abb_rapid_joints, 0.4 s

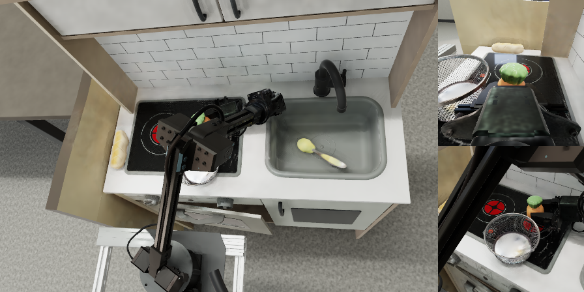R joints -31 43 4 52 103 -148, 306 -43 46, -13 96 -26, 99 13 0, 33. Camera -9 -250 737, 35 23 -91, 6 -97 -23
MoveAbsJ [-30.8,43.1,3.6,51.8,103.5,-148.5], vmax, fine, tool0;
g_MoveTo 33.1;

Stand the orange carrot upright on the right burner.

MoveAbsJ [-29.9,44.8,3.8,51.6,102.3,-149.8], vmax, fine, tool0;
g_MoveTo 0.0;
